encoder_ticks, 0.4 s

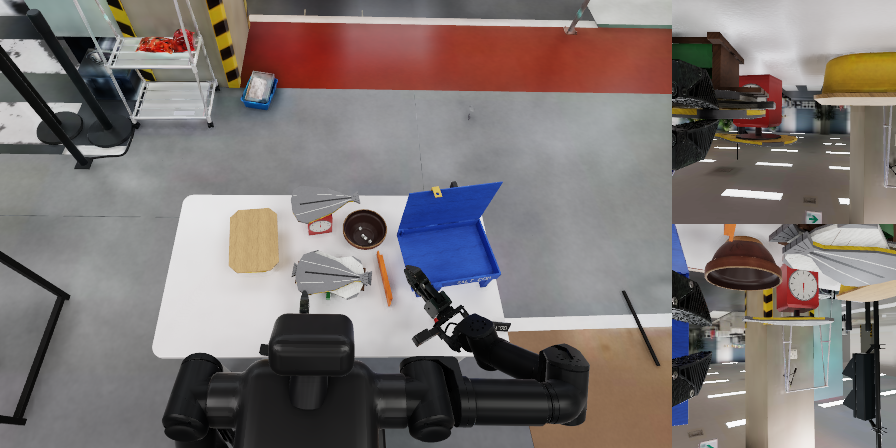R joints 18 -89 33 -115 29 5 -48, 413 -284 212, 83 55 -2, 1 2 100, 25. L joints 20 9 -48 -96 95 -47 -24, 371 41 90, 100 -4 0, 0 0 100, 10. Camera -88 -32 1374, 49 -2 -87, 0 -100 2
2253,1040,2428,739,2376,2103,1505,25,2276,2146,1503,959,3124,1519,1774,10

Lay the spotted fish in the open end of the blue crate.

2194,1179,2421,718,2453,2145,1641,26,2260,2201,1464,933,3168,1501,1763,21
